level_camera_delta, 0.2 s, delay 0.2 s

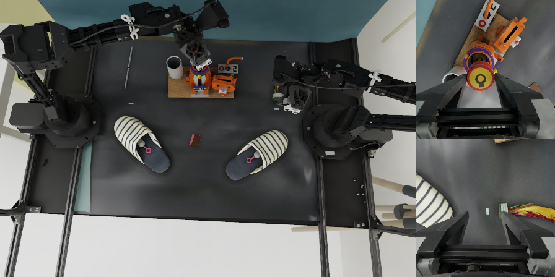R 247 813 343, -36 93 5, 16 1 99, 49. L -25 735 444, 22 96 14, 50 1 -87, 41. Camera 943, 1 97 23, 100 -1 0

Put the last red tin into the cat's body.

R500500500500500500501 L502518503499500501488
